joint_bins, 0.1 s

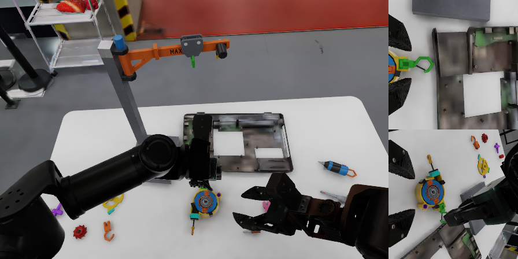R joints -32 -67 53 -130 -57 37 4, 386 -85 126, 37 64 -67, 87 -50 -1, 51. L joints -68 23 -80 -84 132 32 74, 492 10 83, 29 -3 -96, -8 -100 1, 45. Camera 144 -2 845, 56 5 -82, 1 -100 -5

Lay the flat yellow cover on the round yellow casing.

128 128 128 128 128 128 128 135 129 128 129 128 128 129 128 124
